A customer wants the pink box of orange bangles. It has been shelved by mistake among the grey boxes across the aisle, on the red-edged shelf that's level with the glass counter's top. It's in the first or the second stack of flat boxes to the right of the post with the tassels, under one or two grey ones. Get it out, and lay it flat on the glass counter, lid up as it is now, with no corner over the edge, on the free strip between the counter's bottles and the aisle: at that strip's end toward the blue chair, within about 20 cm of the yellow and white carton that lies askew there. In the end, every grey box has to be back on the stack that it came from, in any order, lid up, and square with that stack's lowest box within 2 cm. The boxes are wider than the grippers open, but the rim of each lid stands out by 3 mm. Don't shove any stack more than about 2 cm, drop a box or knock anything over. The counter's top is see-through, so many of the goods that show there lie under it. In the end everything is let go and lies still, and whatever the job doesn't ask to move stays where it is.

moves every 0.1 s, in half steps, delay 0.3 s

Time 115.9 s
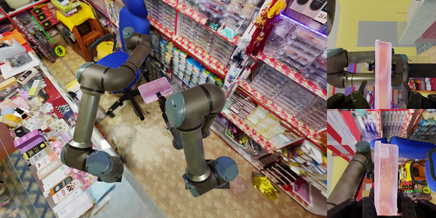C562 R492710385456500590500600500036 L479710412545500410500600500060

R475502546
R484504527 L500500500500500500460
R493504511 L500500500500500500460
L500500500500500500460
L500500500500500500460
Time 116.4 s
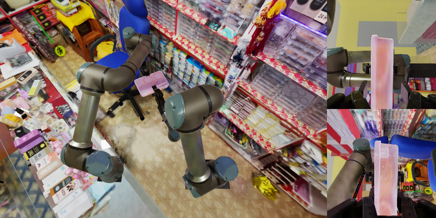C562 R486709396456500590500600500036 L479710412545500410500600500060

L500500500500500500464
L500500500500500500464
R500502500500500500514 L500500500500500500464
R500502500500500500514
R509502483500500500514
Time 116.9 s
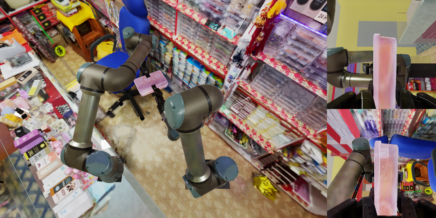C562 R485709397456500590500600500036 L479710412545500410500600500036

R515504465498500500510
R539504439498502500500
R555500426500504500500
R598502468500516500500 L480502498500506500490
R626504521500528500500 L462506495500512500490
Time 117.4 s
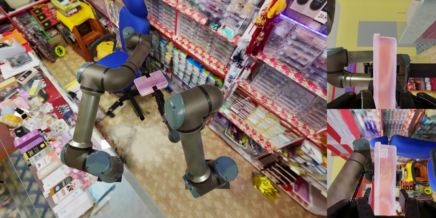C562 R488710391456500590500600500050 L479710412544500410500600500036

R649508563498536500500 L421514492500524502490
R647506563498536500500 L397522490498530502490
R649506565498536500500 L367526488498538500490
R649506565500536500500 L357528489500540500490
R651508563500536500500 L349528493500542500490
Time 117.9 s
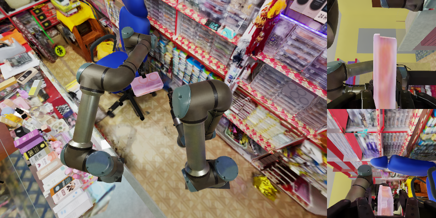C562 R512709392472500596500600500050 L470711411536500407500600500036

R651506561498534500500 L349530497500540500490
R655504554498536500500 L350532501500540500490
R656504550498536500500 L350532503500538500490
R658502542500536500500 L350532507500538500490
R659504538500536500500 L348530512498538500490
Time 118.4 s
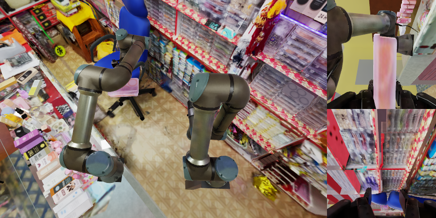C562 R547710407500500600500600500050 L437717409505500400500600500036

R661502532500536500500 L349530518500538500490
R661502530500536500500 L351532519498536500490
R662502522498536500524 L353532523500534500490
R662500518500536498524 L353532525498534500490
R663500512500536498524 L354532531500532500490
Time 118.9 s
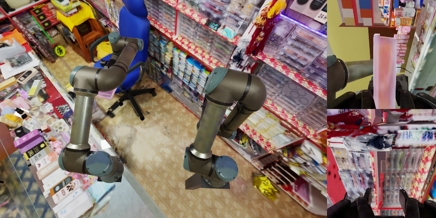C562 R587711416531500595500600500050 L399724412472501404500600500036

R663500512500536500510 L354532535498532502490
R663502506498536500500 L355532541500530500490
R663500502498536500500 L357530543500530500490
R648500499500532500500 L357530547500528500490
R634502500500528500500 L359532549500528500490
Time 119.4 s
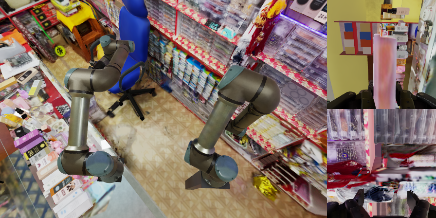C562 R620710419554500584501600500074 L369730418450500413500600500036

R596504501500520500500 L369530546500526500490
R568504499498514500500 L381528541500524500490
R530504500498508502500 L412520531500518500490
R514504499 L438516523500512500490
L471508510
